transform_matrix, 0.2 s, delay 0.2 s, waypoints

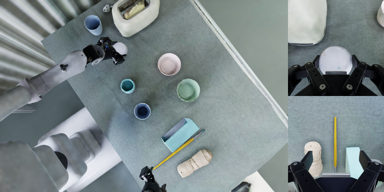R 342 -304 152, 31 1 -95, -2 100 0, 87. L 549 279 51, 59 -1 -81, -2 -100 -1, 79. Camera 460 -43 1044, 4 6 -100, 81 -59 0
right matrix: -0.950 -0.016 0.312 0.342 -0.015 1.000 0.005 -0.304 -0.312 0.000 -0.950 0.152; gripper: 0.087
left matrix: 0.809 -0.024 0.587 0.549 -0.023 -1.000 -0.010 0.279 0.588 -0.006 -0.809 0.051; gripper: 0.079

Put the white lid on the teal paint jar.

right matrix: -0.951 -0.012 0.309 0.342 -0.011 1.000 0.006 -0.304 -0.309 0.003 -0.951 0.152; gripper: 0.088
left matrix: 0.803 -0.018 0.595 0.549 -0.015 -1.000 -0.010 0.282 0.595 -0.001 -0.803 0.056; gripper: 0.073
